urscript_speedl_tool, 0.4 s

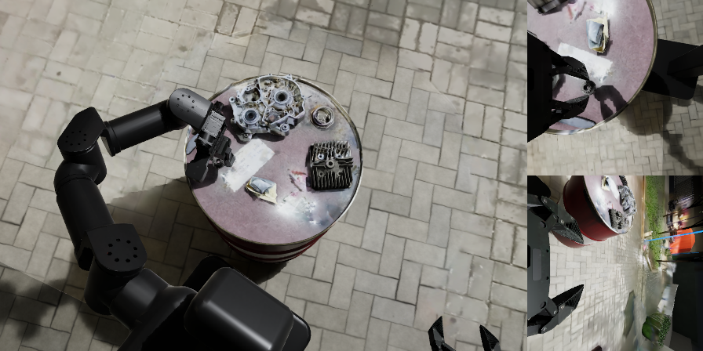R 482 1111 -54, 18 58 80, 98 0 -22, 95. L -141 1275 399, -2 100 -3, -92 -1 39, 40. Camera 1320, 0 96 27, 100 0 0

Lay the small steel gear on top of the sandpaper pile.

speedl(in_tool([0.000, 0.000, 0.000, 0.00, 0.00, 0.00]), a=5) # right
rq_move(0) # right
speedl(in_tool([0.041, -0.238, -0.059, 0.06, 0.17, 0.00]), a=5) # left
rq_move(255) # left
